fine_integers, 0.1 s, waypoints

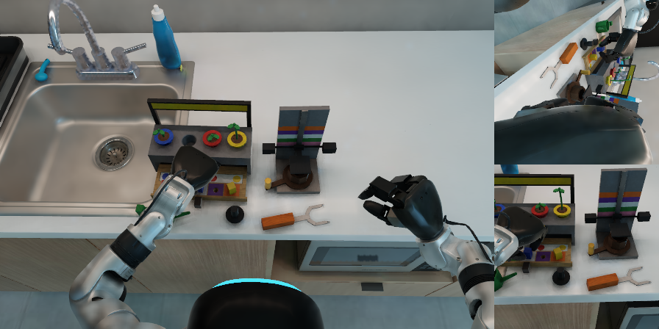R 291 -193 122, 26 80 -54, 26 48 84, 22, tips -43 70 120, -37 98 115, -61 44 48. L 354 135 36, 0 0 -100, 76 -65 0, 20, tips 38 75 121, 39 100 116, 60 45 47. Camera 2 -2 722, 51 4 -86, 5 -100 -2
29120,-19252,12233,5432,26064,14527,2227,-4260,6976,12017,-3748,9837,11526,-6073,4411,4846,35381,13537,3646,28489,13216,64,1963,3782,7484,12110,3907,10042,11609,6033,4461,4748

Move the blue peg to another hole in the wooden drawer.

29131,-19296,12270,5340,26067,14434,2769,-4254,7068,11996,-3719,9767,11506,-6072,4411,4843,35433,13544,3614,28483,13352,-102,3268,3783,7480,12111,3924,10084,11620,6033,4461,4747
